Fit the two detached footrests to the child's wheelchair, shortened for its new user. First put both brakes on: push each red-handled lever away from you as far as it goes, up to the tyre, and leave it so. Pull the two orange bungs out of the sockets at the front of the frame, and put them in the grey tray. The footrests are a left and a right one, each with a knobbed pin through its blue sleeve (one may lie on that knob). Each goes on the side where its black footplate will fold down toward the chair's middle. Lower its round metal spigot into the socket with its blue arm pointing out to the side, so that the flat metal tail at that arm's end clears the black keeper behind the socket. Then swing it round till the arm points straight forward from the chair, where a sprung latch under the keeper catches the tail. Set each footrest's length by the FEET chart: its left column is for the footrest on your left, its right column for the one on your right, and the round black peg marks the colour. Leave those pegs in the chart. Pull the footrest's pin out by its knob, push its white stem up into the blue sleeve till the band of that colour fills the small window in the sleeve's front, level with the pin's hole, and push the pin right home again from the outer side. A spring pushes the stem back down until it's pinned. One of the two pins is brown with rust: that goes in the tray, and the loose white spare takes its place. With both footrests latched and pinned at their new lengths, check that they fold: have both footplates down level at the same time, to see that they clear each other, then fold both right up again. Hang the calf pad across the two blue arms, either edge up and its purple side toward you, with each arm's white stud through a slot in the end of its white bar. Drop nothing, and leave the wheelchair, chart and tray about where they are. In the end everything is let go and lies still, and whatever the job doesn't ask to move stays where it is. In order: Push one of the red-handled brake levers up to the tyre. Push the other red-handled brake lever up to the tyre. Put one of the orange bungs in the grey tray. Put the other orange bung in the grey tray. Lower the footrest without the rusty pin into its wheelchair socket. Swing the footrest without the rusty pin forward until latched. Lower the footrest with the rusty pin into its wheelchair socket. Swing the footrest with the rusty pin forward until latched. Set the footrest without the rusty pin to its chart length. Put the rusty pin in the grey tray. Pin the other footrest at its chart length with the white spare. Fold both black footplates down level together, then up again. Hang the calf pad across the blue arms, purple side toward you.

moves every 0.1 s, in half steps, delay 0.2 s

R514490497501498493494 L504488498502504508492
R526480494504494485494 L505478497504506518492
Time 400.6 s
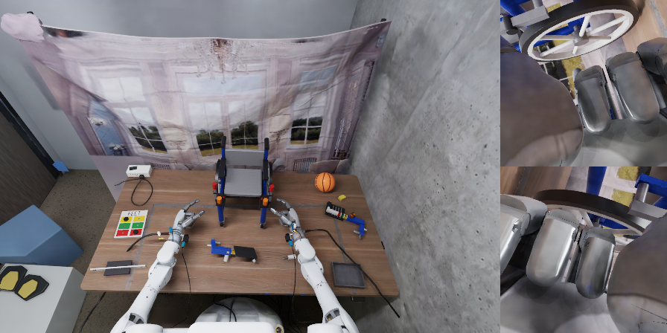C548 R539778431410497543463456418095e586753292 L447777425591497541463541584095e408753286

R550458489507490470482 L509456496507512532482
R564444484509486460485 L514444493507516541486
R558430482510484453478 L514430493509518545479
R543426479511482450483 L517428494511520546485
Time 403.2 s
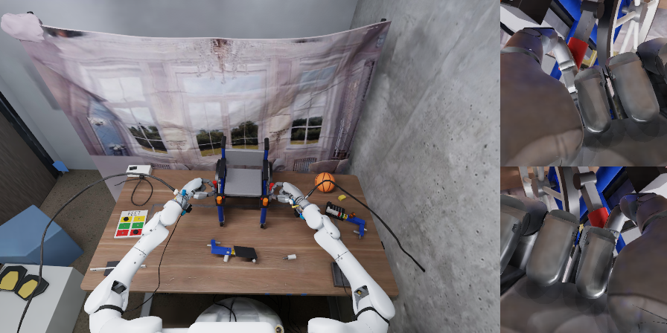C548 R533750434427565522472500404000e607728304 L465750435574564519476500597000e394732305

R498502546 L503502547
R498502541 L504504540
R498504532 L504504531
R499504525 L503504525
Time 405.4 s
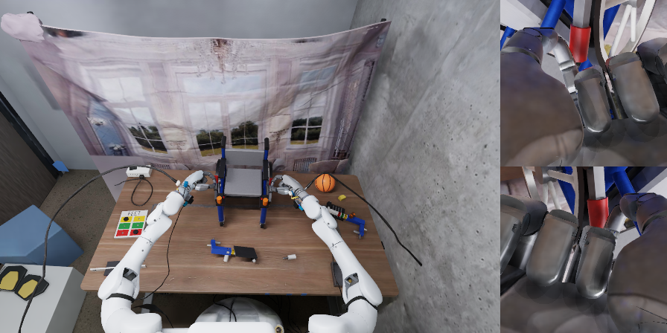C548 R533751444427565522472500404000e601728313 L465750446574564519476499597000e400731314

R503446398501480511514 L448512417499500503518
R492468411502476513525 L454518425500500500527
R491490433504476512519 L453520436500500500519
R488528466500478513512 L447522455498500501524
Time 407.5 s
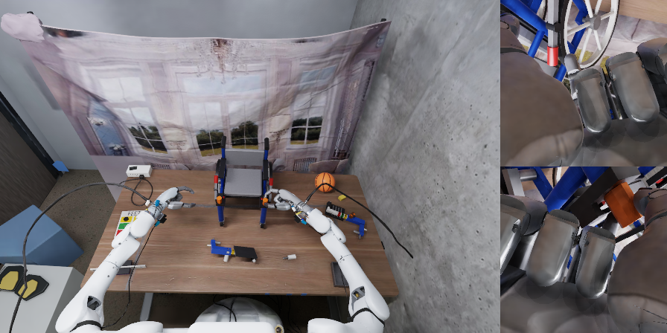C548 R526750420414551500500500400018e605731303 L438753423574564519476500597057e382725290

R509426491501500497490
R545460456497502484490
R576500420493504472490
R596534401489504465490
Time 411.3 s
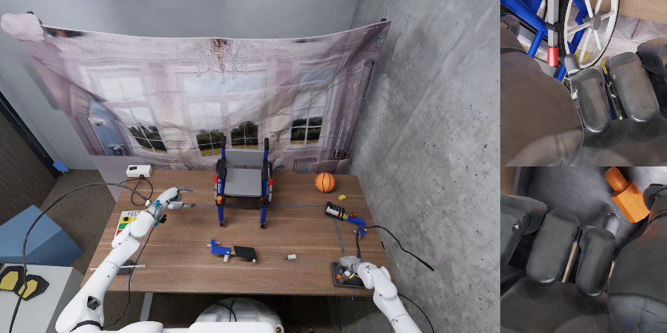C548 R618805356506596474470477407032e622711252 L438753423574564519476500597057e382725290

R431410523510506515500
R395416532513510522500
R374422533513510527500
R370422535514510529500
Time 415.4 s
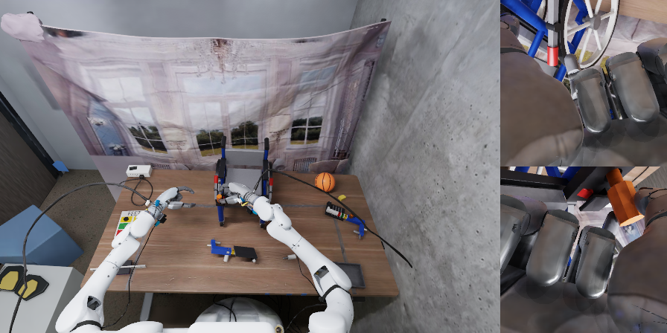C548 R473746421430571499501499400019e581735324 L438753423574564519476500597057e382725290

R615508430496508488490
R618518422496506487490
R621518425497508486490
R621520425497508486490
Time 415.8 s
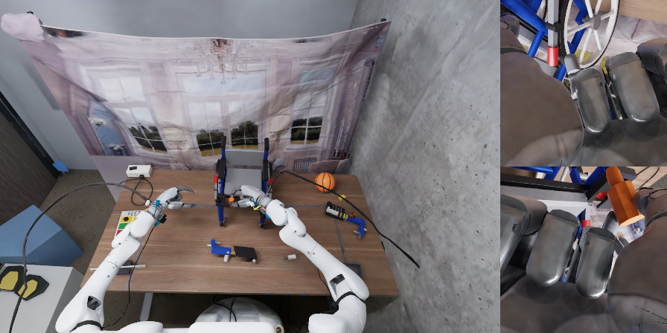C548 R490741411435576501496497400019e595732315 L438753423574564519476500597057e382725290

R622524426497508484490
R624526430496508482490
R625528432497508481490
R624532434497508479490
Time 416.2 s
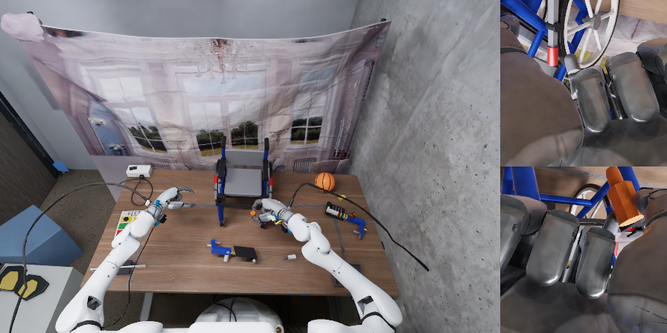C548 R515746397443582502490495401019e612725297 L438753423574564519476500597057e382725290

R625540436496506478490
R625542436493504477490
R628548439490506476490e503508394
R631548444491508478490e495518400
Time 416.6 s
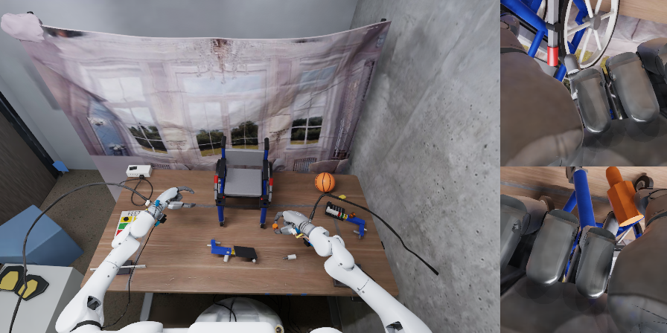C548 R539752385455589503485495401019e622714276 L438753423574564519476500597057e382725290

R627548446492506479490
R628550448493504477490
R628552452492504475490
R625554456490504476490
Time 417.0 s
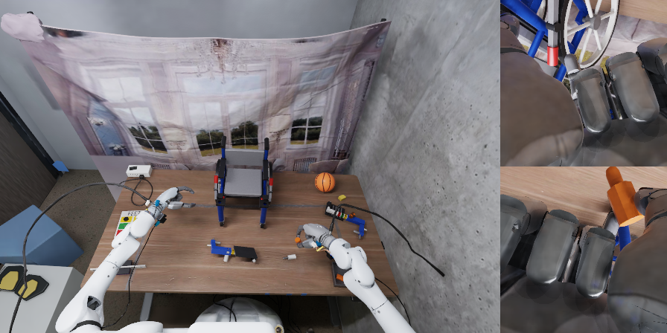C548 R565761375471596499480493402019e622716258 L438753423574564519476500597057e382725290

R625556459489502474490
R625560460489502474490
R625562465489500474490
R624564466489500474490
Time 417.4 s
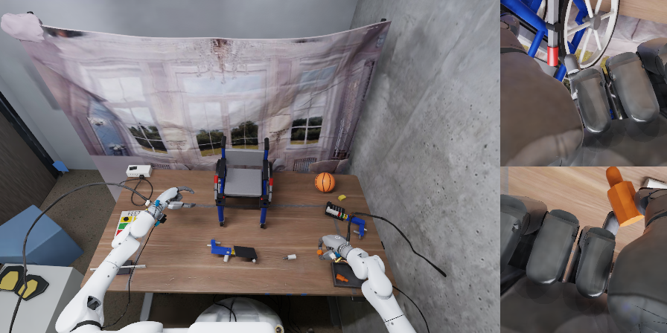C548 R590772367489599494477492403019e621714248 L438753423574564519476500597057e382725290

R624564470489500474490
R622566471489498474490
R606564475491498478490
R587566477491498482490e502502513
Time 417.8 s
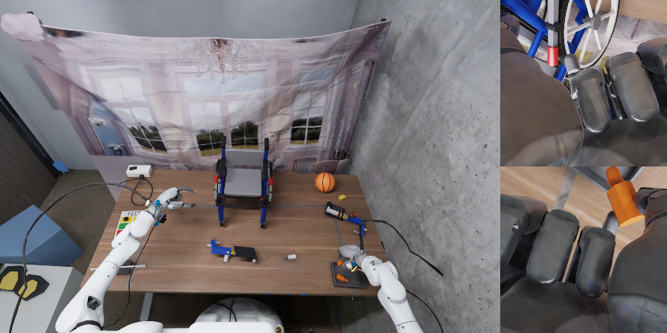C548 R615785361508599487476490404019e621712245 L438753423574564519476500597057e382725290

R548566485493498490490e501510515
R518562496
R499552503
R498544501
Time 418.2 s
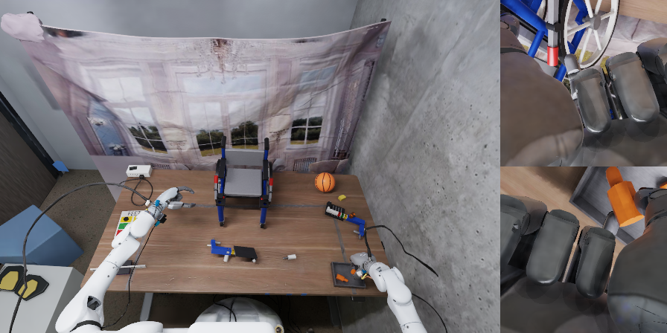C548 R630798357519597483475488404019e621712247 L438753423574564519476500597057e382725290

R496524502499500498519
R496508502499500498519
R494498505500498500514
R494496505
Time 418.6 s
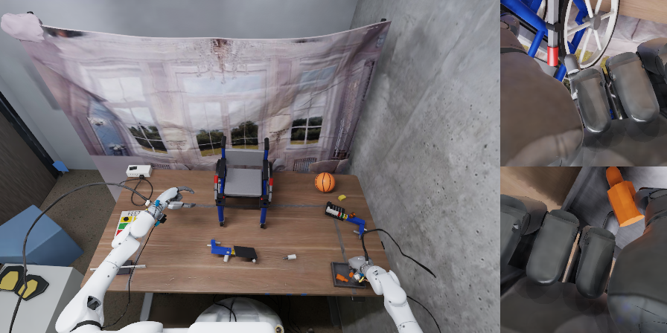C548 R631805356520596482475487404025e621713249 L438753423574564519476500597057e382725290

R496496504
R497498504
R497498504
hold
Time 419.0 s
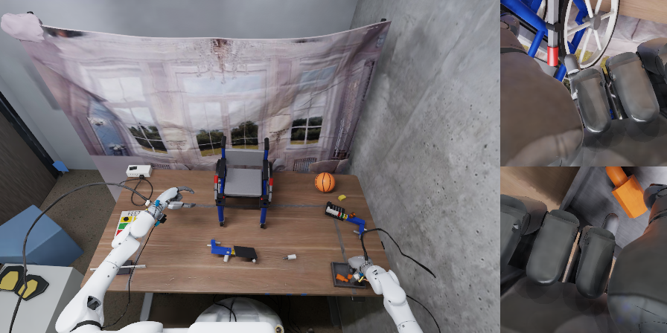C548 R630805357520596482475487404032e621713249 L438753423574564519476500597058e382725290

hold
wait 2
R497482499 L505502488501498493500
R496464500 L508504476500494487500
R482436504502500504500 L520510450497488475500
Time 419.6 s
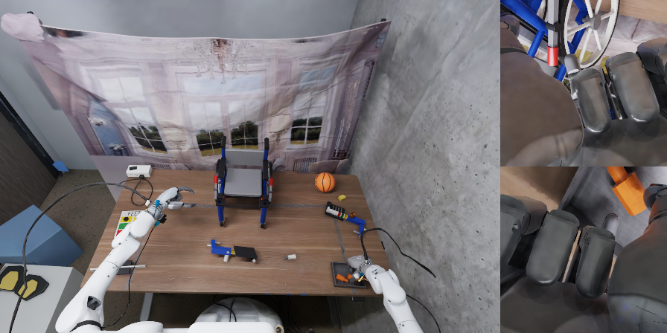C548 R630805357520596482476487404032e621713249 L438753422575564519475500597058e382725289

R471420505501502506500 L526512431496484464500
R427428516502504517506 L535522409494480456500
R391446523503508528506 L539524398491476451500
R367460525501508533507 L546524390491476446500
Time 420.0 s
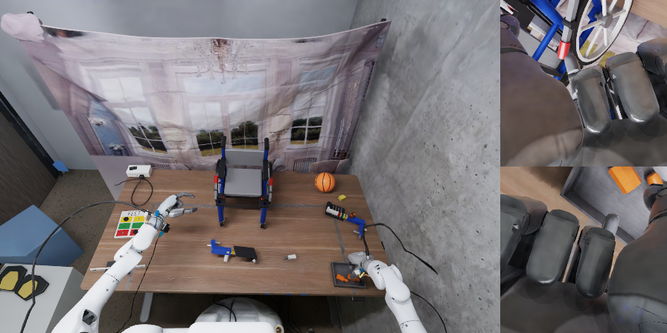C548 R625793357515597481475485404033e621712248 L442753413584547527466506594058e381727278

R366464526500506536505 L546522390492476444500
R362468528497502535507 L544524391492476444500
R362470528495500531506 L543522392490476444500
R361476526494496529507 L544520394490476444500
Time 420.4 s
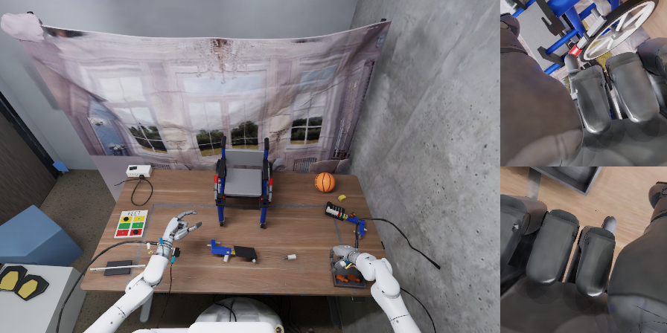C548 R603786361493598480473479406040e621714249 L448755396590519540456522587058e383733262

R361480526494494529505e501518555 L544518396493476445500
R362484528494490525507e501516569 L539518407493478450500
R358484528494488523506 L535518418491480455500
R359488530492484520507 L525512443494486470500
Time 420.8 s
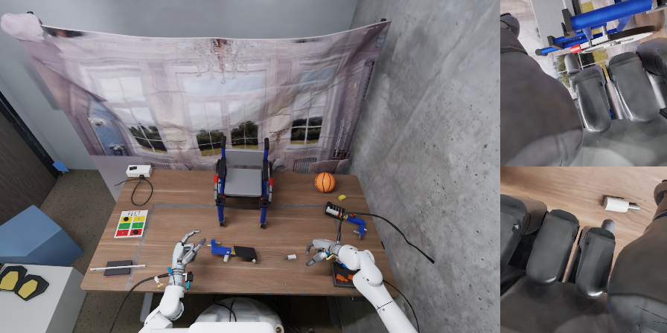C548 R572782366470592474481468407049e622716261 L457758374581485557454544577058e397742242

R360494529490482516505 L521508461497490479500
R361498531492480511506e470544611 L509504482499494489500
R359500531491480509505e450568612 L503506492
R348500530489478505505
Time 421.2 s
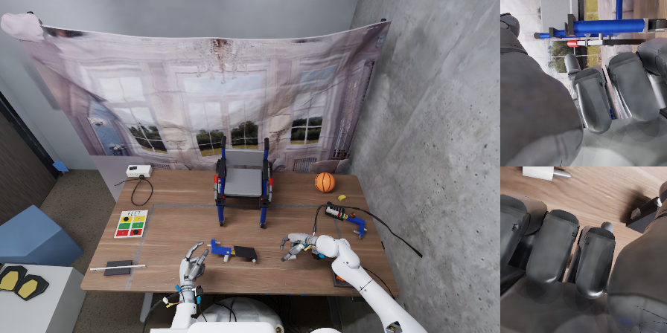C548 R548780370461585465494460408056e621717276 L461759364572472564457554572058e407746232

R351502533491478500500
R348504530492476497500
R351510529490478494500
R369512524491480491500
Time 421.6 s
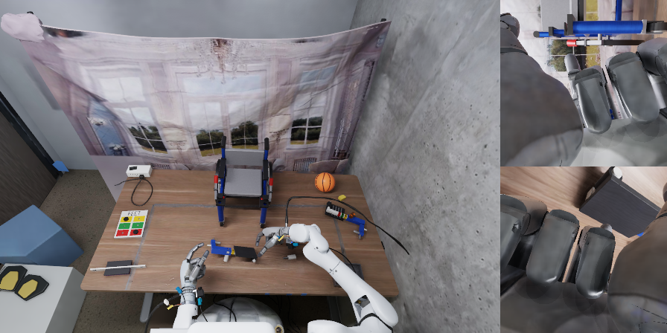C548 R521782375465581454507453412061e609730298 L461759363571471564457555572058e408746231

R388510522493482490500
R421508517496488493500
R446506513497492495500e457478548
R475504508e483482529
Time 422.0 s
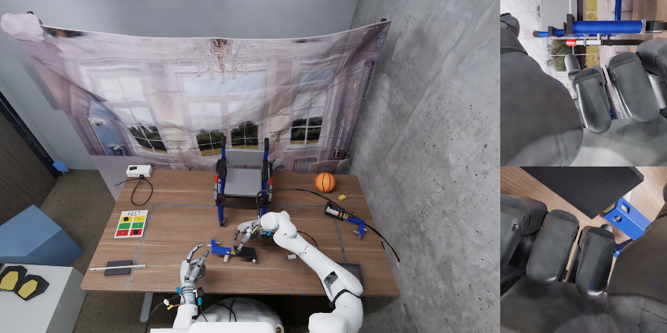C548 R494785380477580444517447417061e589734320 L461760363571471565457555571058e408746231

R492500506
hold
hold
hold
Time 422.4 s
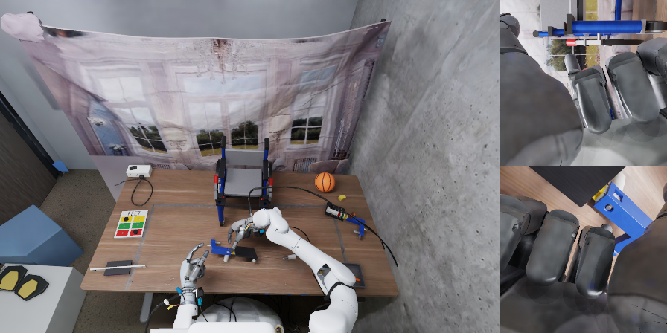C548 R489786381480579442518445418061e584731325 L461760363571471565457556571058e408746231

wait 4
R489510505
R478522511
R461540517500500500489
R452552521500500500489
R461550506498500501493
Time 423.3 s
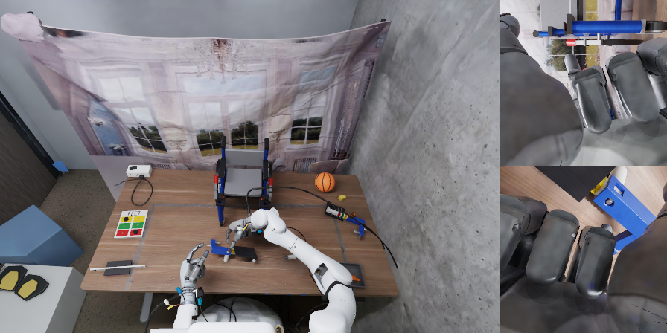C548 R487788382480580443518446418061e582732326 L461760363571471565457556571058e408746231

R479546493
R490538485
R494534478
R497520486499500498460
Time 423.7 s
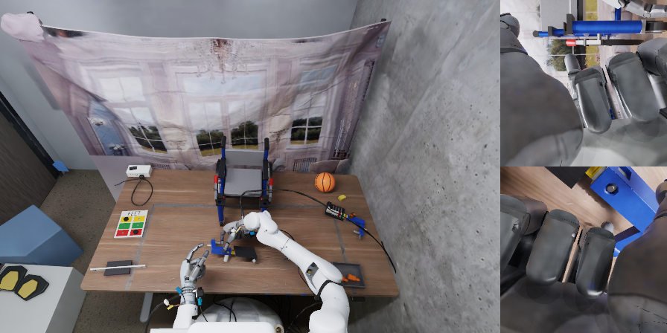C548 R479797384479580443518446418051e575735327 L461760363571471565457556571058e408746231

R498510492499500498460
R498502496500500500476
R498502496498500501479
R501502497498500501479
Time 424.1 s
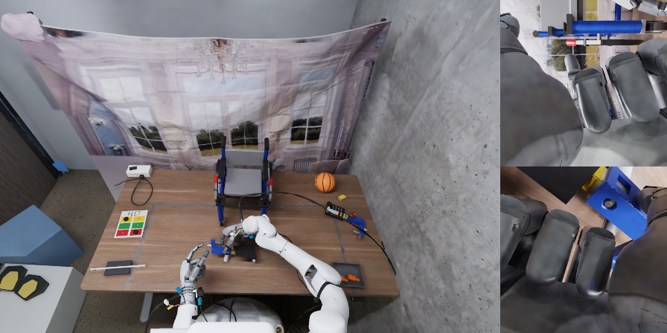C548 R478801382480580443518446418024e574736326 L461760363571471565457556571058e408746231

R501502497500500500479
hold
hold
hold
hold
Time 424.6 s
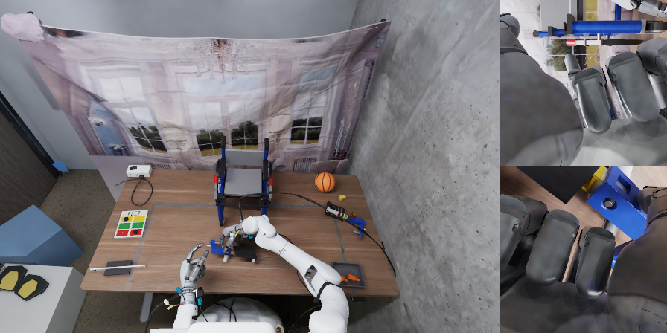C548 R478801381480580443518446418024e574736326 L461760363571471565457556571058e408746231

R502484499 L512498492
R502466499 L522498485
R510436502511500504490 L538496472500502500506
R520414508526504507490 L548496465499502498506
R540420505545508509490 L542496468
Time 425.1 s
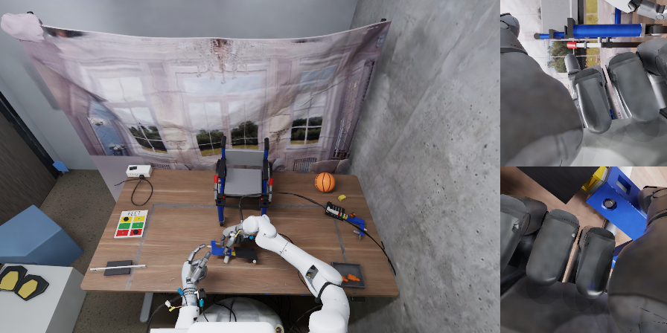C548 R479798380480580443517445418024e577736324 L464759361571471564457555572059e409746230

R549436491555508513490 L532498475
R546446480558508514490 L516498488
R538450477555510513490 L504498496
R524450477555510513490
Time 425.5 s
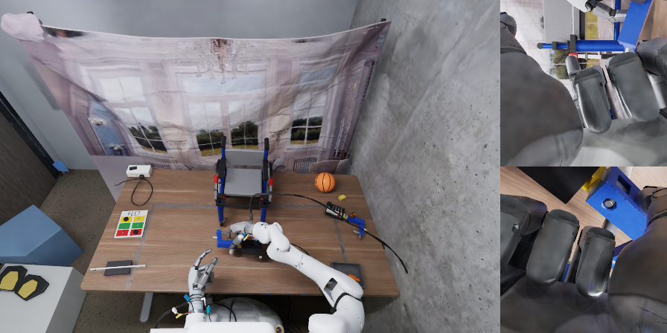C548 R488784382472592473515476404024e592737314 L471759356571471564458556572062e412746227

R516452479557510512490
R504454476555508513490
R494456474555508513490
R480462474555510513490
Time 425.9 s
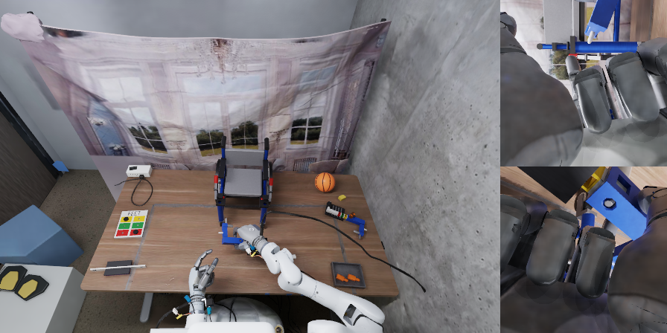C548 R493775381465593510508514401024e603738297 L471759356571471564458556572062e413746227

R472464474554510514490
R459470476549508514490
R457472481547508510490
R464480486535506507490
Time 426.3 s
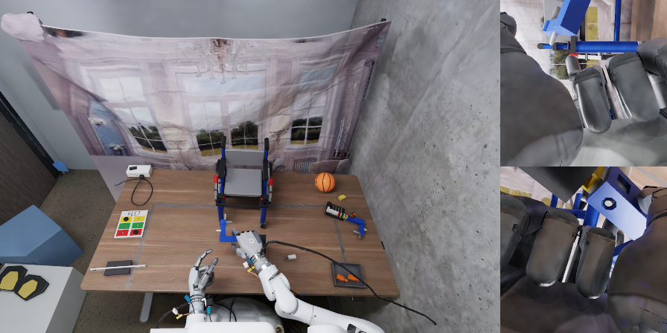C548 R490763378459573554497558419024e602745283 L471758356571471564458556572062e413746227

R473488491523504506490
R488492499513504503490
R496494500
R499496503
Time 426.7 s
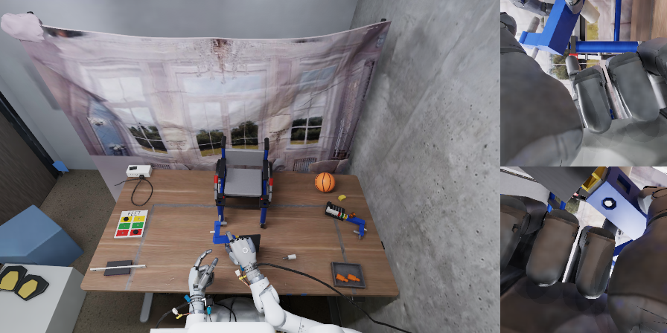C548 R484759376458557570491574434024e594752279 L471758356571471564458556572062e413746227

R499494503
R499492503
R499492503
R499492503
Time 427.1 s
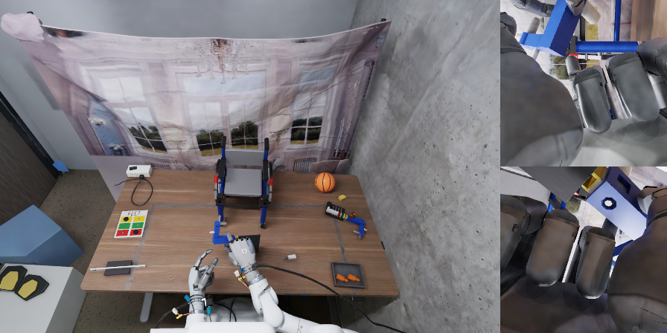C548 R484760376459557571490575434024e593752279 L471758356571471564458556572062e413746227

R499492503
R499494503
hold
hold
hold
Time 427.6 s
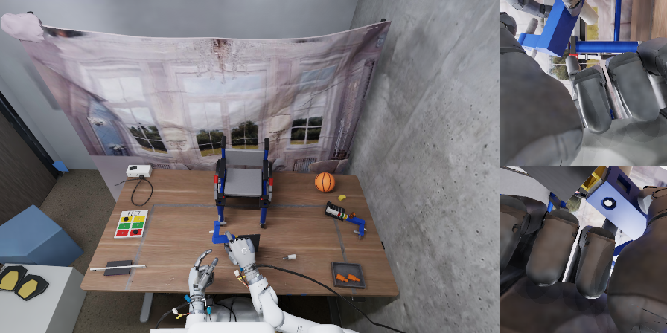C548 R483759376459557571490575435024e593753279 L471758356571471564458556572062e413746227

hold
L495500516500498500496
L489498532
L481492556501498502490
L476488570499498503492
L492482564
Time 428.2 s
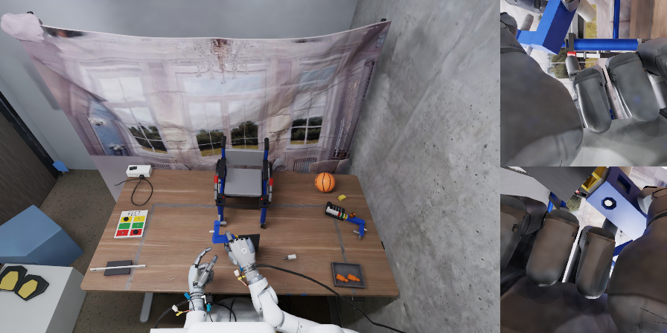C548 R483759376459556571490575435024e593753279 L470759358571471565458556571062e413747228

L510478551
L519482535
L522484527
L516490514501500497460
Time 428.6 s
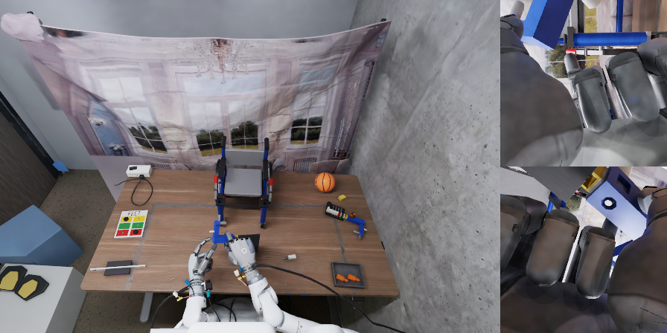C548 R483759376459556571490575435024e593753279 L469757370570473566456556570052e413751235

L507492505501500497460
L503498501500500500474
L501500502500500500481
L501500502500500500481
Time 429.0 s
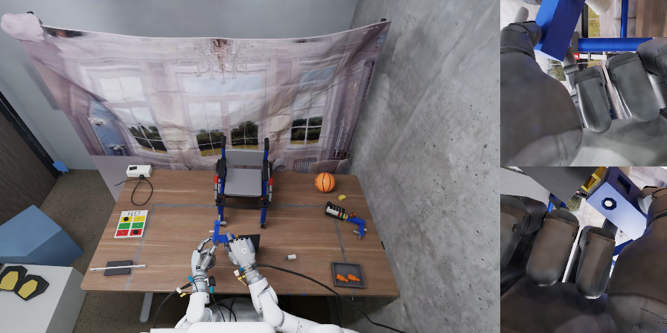C548 R484759376459556572490575435024e593753279 L471755373570472566456556570023e415753238

L501500502500500500481
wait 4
R499500498500500500529
R499500498500500500529
R499500498500498500522
R502508499 L500494500
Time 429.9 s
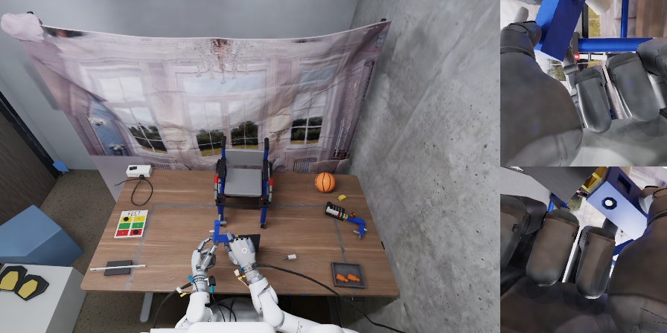C548 R484758376459556572490576435035e593753279 L471756373570473566456556570023e415753238

R503506501 L500494500
L502494499
L502496499
R506494486
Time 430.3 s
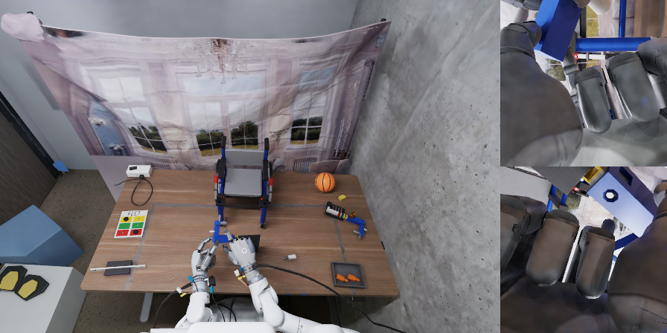C548 R483758376458556572490576435047e593752279 L471756373570473566456556570023e415753238

R513484471
R523462460496498502500
R530448456495494503500
R535434507489482505510 L498508514503502505490
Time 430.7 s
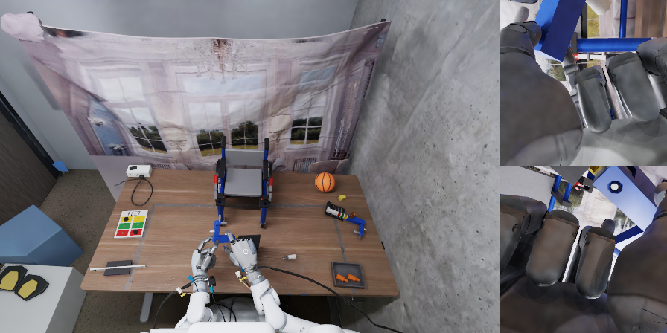C548 R485755373458556572490576435047e596750278 L472756373570473566456556570023e415753238

R535432558485474505510 L494518529505506511490
R547434600491470504514 L485538556507510523490
R549454609492468506511 L480550577510514533490
R553498608493474504507 L461536570511518546490
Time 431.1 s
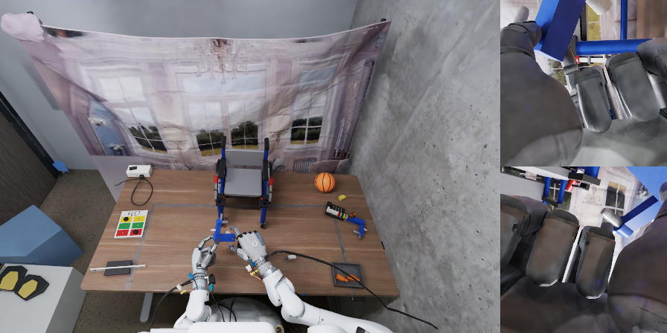C548 R490749374449563559496567426056e608739281 L472757375573473563456554572023e415754240

R548524597495478503500 L444516554513522554490
R534536568494486501500 L427482520510526557490
R525528550496492500500 L420458495509526558490
R508516521496494502500 L427434487507528559490
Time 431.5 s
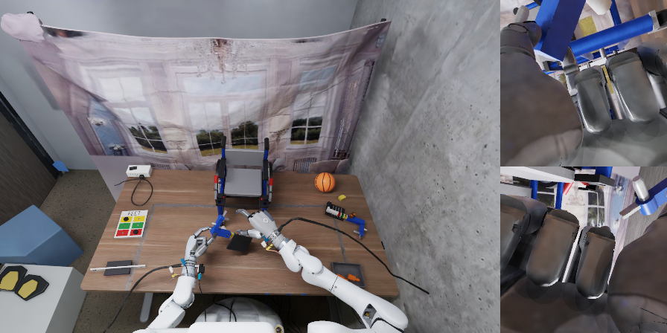C548 R498748393434564540511561421066e614726293 L466763387587496549455532583023e402749253

R504508509 L434428492505528560490
L451428527503530561490
L464436558502530559490
L484452599503526552490e483462597
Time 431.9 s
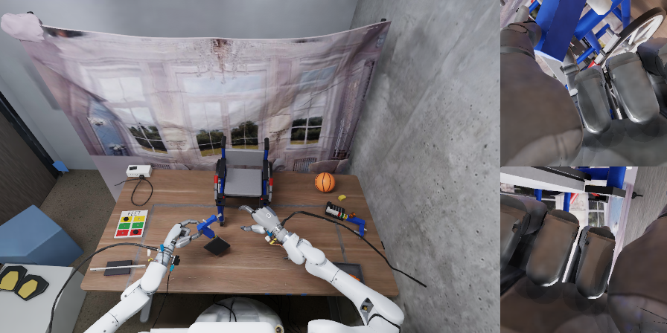C548 R501751397433564537513559421066e613727296 L453752386590531530465513593023e380727258

L496462631506520544490e510516620
L504466634506516535490
L507466628505516533490
L506466602504512522490
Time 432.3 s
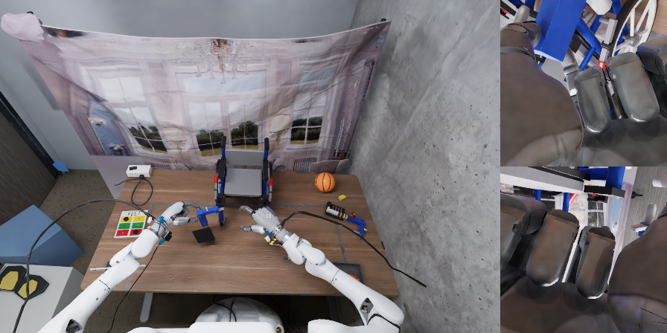C548 R500751397433564537513559420066e612727296 L451747399580558515479504598023e376717273

L503468574504506513490
L498484537501502506490
L496492515
L494498505
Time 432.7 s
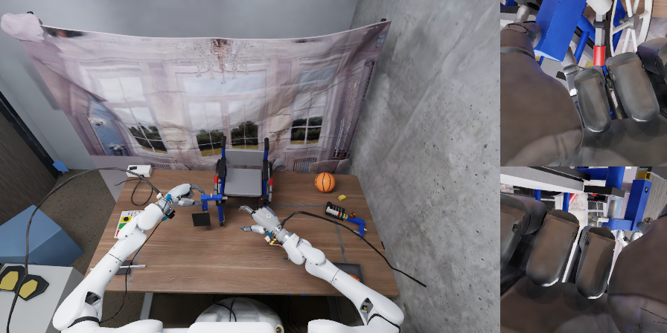C548 R500751397433564537513559420066e612727296 L453744417570571509488499599023e381721292

L494500505
L494500505
L494498505
L495498503
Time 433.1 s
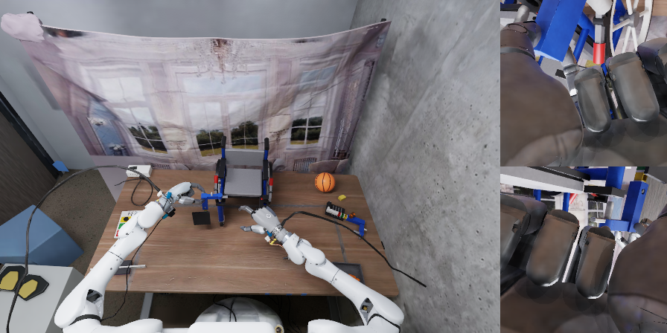C548 R500751397433564537513559420066e612727296 L454743419569572508489500599023e381721294

L496498502
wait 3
L496510500504500498490
L495518498506500495490
L496528497
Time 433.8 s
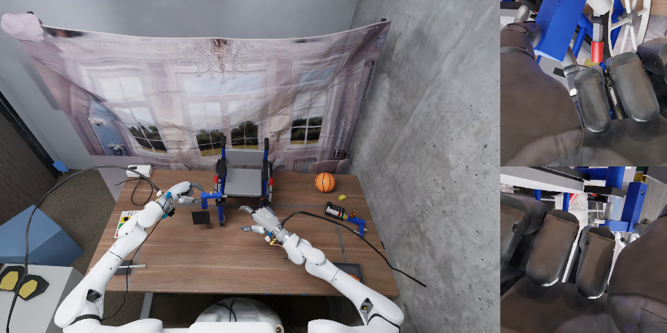C548 R500751397433564537513559420066e612727296 L453742419570571509488499599023e381721294

L500530496
L503530496
L504536498
L502540499
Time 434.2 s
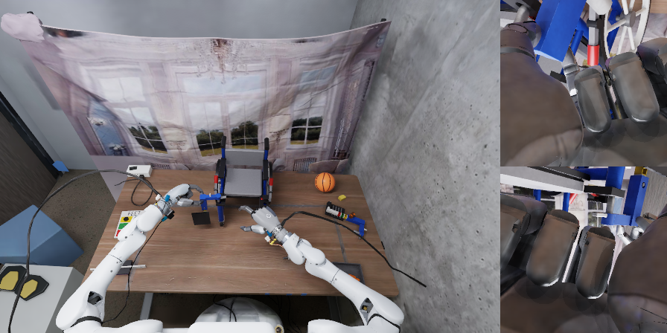C548 R500751397433564537513559420066e612727296 L452746419571569511488497599023e382723293

L499538498
L499524498
L499514498
L499508498
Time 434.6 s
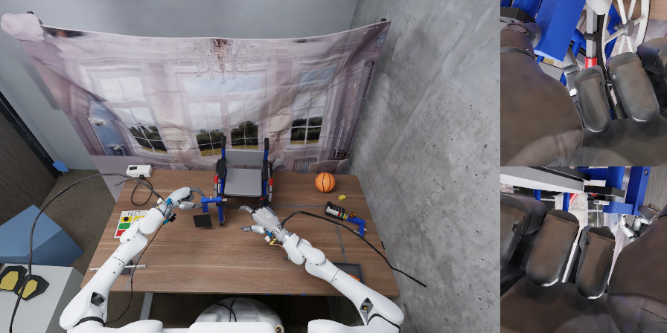C548 R500751397433564537513559420066e612727296 L452752419571569511488497599023e383725293

L499508498
L500506500
L500506500
hold
hold
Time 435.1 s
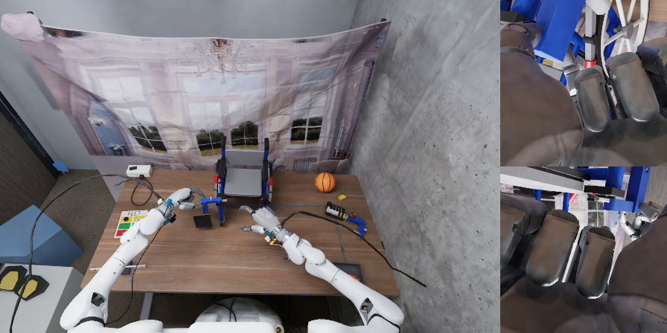C548 R500751397433564537513559420066e612727296 L452753419571569511488497599023e383726293

hold
L500500500498500501531
L500500500498500501531
L500498500500500500522
